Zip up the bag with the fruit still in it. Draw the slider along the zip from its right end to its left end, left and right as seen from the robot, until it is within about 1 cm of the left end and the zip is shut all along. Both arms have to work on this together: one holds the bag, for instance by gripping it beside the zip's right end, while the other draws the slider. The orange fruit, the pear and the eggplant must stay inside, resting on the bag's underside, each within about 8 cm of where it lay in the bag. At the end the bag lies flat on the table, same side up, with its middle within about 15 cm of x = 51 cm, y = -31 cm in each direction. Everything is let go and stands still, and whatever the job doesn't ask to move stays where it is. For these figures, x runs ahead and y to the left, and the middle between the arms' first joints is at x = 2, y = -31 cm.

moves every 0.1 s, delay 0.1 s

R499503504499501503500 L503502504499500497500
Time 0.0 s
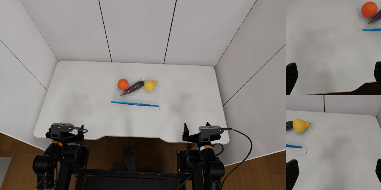C561 R572697319499546589600496504100 L422705320506557582600503491100

R498506508498502506500 L506504508497500495500
R496511514496503511500 L511507517494500490493
R494513520495504514500 L516509524492500485493
R491516525494505518492 L522512530491500481490
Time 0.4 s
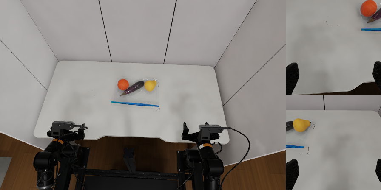C561 R571701323496551586600508499098 L425707324511562578599493491092

R490517528493506520492 L525513532491499479493
R489519528493506521493 L528514534490498478491
R488519527493507521500 L530514534490497478494
R491512519496505515500 L522509524493498484500
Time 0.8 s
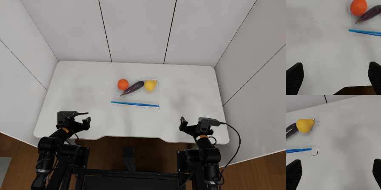C561 R568707330491556582596528492090 L432711333523567571596474494082

R491511518496505514495 L524509522493497484493
R491513520495506515500 L527511524492497483493
R493511517496505512500 L523510520493496486500
R492512517496506513500 L525510521493495486494
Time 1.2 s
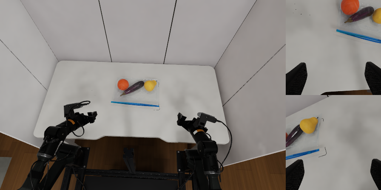C561 R565712335486560579589542485086 L440715340532569565591458500076

R491514518496507515500 L529512522492495484494
R491512516496507513500 L525511519493495487500
R490512516496507513493 L528511519493495487493
R489513516496507514493 L532512520492493486493
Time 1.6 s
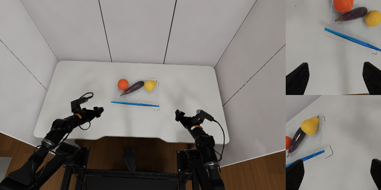C561 R562716340482561577580554476083 L448718346539570561584447508067

R491513515496506512500 L530511519493493487500
R490513514496506511500 L533509520494492486494
R488513514496507512500 L536508521494492486494
R488513513496507513500 L535507520494492487500
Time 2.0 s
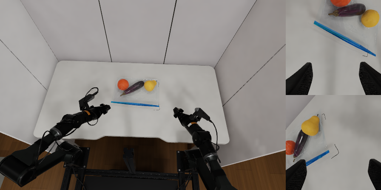C561 R558722345478563574567565465080 L460724351544570556574436521058

R488513513496507512492 L536508520494491488493
R488513513496507511492 L538510519494490488493
R487513513496507512500 L539510518494489488500
R487513512496508513500 L540511517495488488500
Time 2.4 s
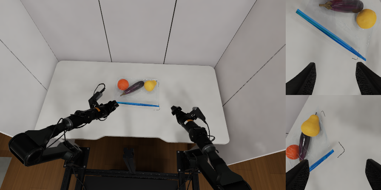C561 R555726348476564573555571456072 L473729356547570554564431534052

R486513511496509513500 L540511516495488489500
R486513511496509512500 L540512515495488489500
R486514510495509512500 L541513514496487489500
R486514510495509512500 L542513512496487489500
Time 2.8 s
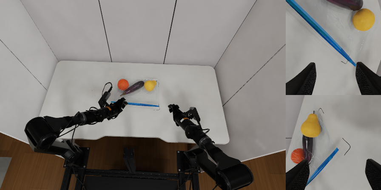C561 R550731351474565571540575447072 L486734359547568556551427546052

R485514510495510512500 L542513511496487490500
R485514510496510511500 L541514511496487490500
R484514510496510511500 L541515510497486490500
R484513511497510511500 L540515509497486490500
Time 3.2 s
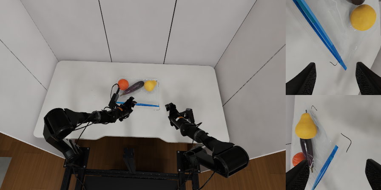C561 R546736353473567570526574439072 L498738362547567558539426554052

R483512511497511512500 L540516508497486490500
R483511511498510511500 L537515507498487490500
R486508510499509509500 L530513505498489492500
R488506510499508507500 L526511505499491493500
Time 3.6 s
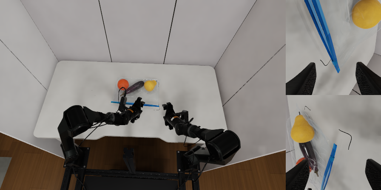C561 R541741355474567570511574433072 L510744363545564562523425561052

R490505509499507506500 L522509504499492494500
R491505508500506505500 L518508504499493495500
R493504506500504504500 L514506503500494496500
R494502506500504504500 L512505502500495497500
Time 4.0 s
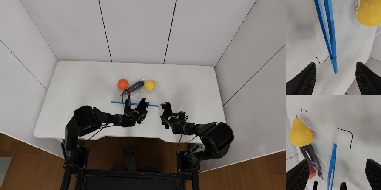C561 R538744357475567570501573431072 L517747365543563565514425564052

R494502506501503503500 L510505502500496497500
R494502505501502503500 L510505501500496497500
R495502505501502502500 L509504501500496497500
R496500505 L508503501501497498500
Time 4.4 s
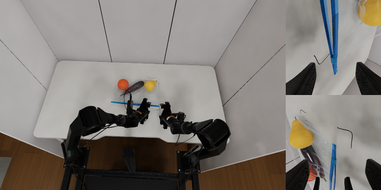C561 R537745358475566571497572431072 L520749365543562566510425565052

R495500505501501501500 L507503501
R496500504501502502500 L507503501500498498500
R497500504 L505502500
R498500503 L504501500
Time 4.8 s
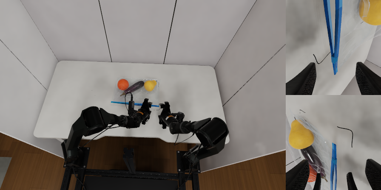C561 R537745359476566571494572431072 L521749365542562566507425565052

R498500503 L503501500
R498499503 L502500500
R498499502 L502500499
R498499502
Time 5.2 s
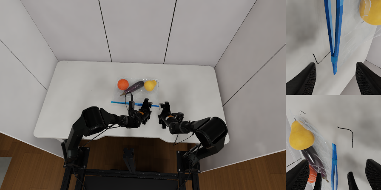C561 R536745359476566571494572431072 L521749365542562566507425565052

R498499503
R498499503 L502500499
R498499503 L502500499
R499499503
R499499503
R499499503
R499499503
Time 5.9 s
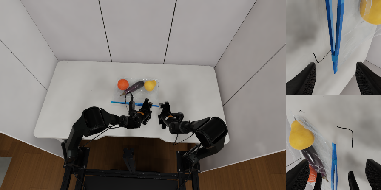C561 R536745359476566571494572431072 L522749365542561567507424565052

R499499503
R499499503
R499499503
R499499503
R499499502
R499499502
R499499502
R499499502
R499499502
R499499502
R499499502
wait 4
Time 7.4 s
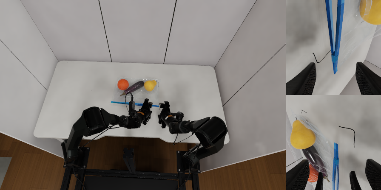C561 R536745359476565572494573432072 L522749365542561567507424565052

hold
R498506506500500500490 L502503503
R497511512500500500490 L505506505
R496514517500500500485 L506508507
R496513517500500500490 L506508508
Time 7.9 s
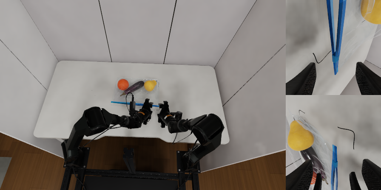C561 R535748362476566571495573431058 L523751366542561567507424565052

R496512516500500501495 L504507508
R498507510 L502504507
R499506508500500501493 L501504506
R499505508500500500493 L501504506
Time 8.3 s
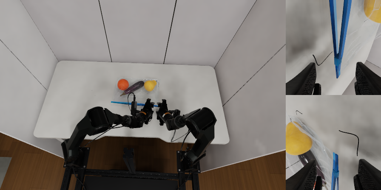C561 R534751366476566571495572431050 L525753367542561567507424565052

R499505508 L501504506
R499505508 L501504505
R499505507500500501495 L501504505
R499505507500500501495 L500504505
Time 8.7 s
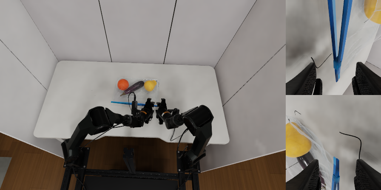C561 R533754368476566571495572431045 L525754368542561567507424565052

R500503505500500501489 L500503504500500500487
R500502504500500501491 L500503503500500500487
R501501503500500500482 L499502503499500500481
R501501502500500500486 L499501503499500500487
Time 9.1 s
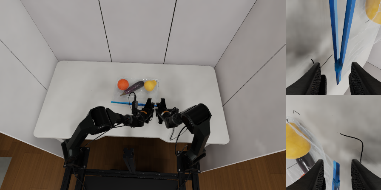C561 R533755369476566571495572431028 L526755369542561567507424565032

R501500502500500500473 L499500503500500500480
R502500501500500500479 L499501502500500500486
R502501501500500500489 L499500502500500500493
R501501500500501501489 L498500503499500500495
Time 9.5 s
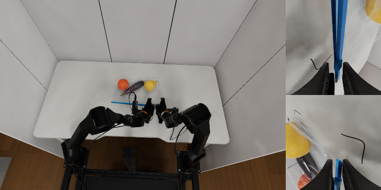C561 R533754370476565572496573432012 L526754369542561568506424564017

R501501500499501501489 L498501502499500500495
R501502499 L498502501499500500495
R502502499 L498502501499500500505
R501502499 L498502501
